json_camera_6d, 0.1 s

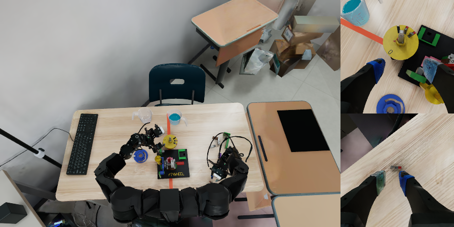R 249 374 1165, -36 83 43, -81 -51 30, 19. L -49 153 1166, 59 11 80, 47 76 -45, 55. Camera 1242, -2 -50 -87
{"right": {"position": [0.249, 0.374, 1.165], "rotation": [-0.467, 0.241, -0.851, -0.809, -0.505, 0.300], "gripper": 0.019}, "left": {"position": [-0.049, 0.153, 1.166], "rotation": [0.657, -0.642, -0.395, 0.474, 0.759, -0.446], "gripper": 0.055}}

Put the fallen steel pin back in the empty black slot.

{"right": {"position": [0.249, 0.374, 1.165], "rotation": [-0.467, 0.241, -0.851, -0.809, -0.505, 0.301], "gripper": 0.020}, "left": {"position": [-0.049, 0.153, 1.166], "rotation": [0.658, -0.641, -0.395, 0.474, 0.760, -0.445], "gripper": 0.056}}
